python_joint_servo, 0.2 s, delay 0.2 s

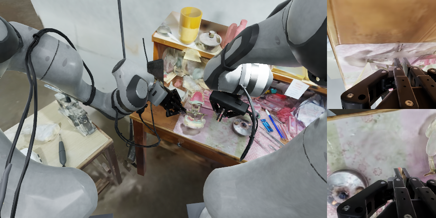R joints -13 0 -1 -154 5 148 22, 372 -307 63, -9 7 -99, 63 78 -1, 6. L joints -145 -58 120 -133 7 172 97, 437 -170 37, -10 -72 -69, 95 -28 16, 8. Camera -68 20 736, 59 -12 -80, -12 -99 6
right.servo_j([-0.219, 0.001, -0.021, -2.693, 0.080, 2.579, 0.382])
right.gripper.move(0.006)
left.servo_j([-2.531, -1.019, 2.100, -2.321, 0.123, 3.000, 1.689])
left.gripper.move(0.008)

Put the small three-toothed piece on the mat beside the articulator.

right.servo_j([-0.221, 0.053, -0.022, -2.703, 0.085, 2.658, 0.370])
right.gripper.move(0.000)
left.gripper.move(0.000)
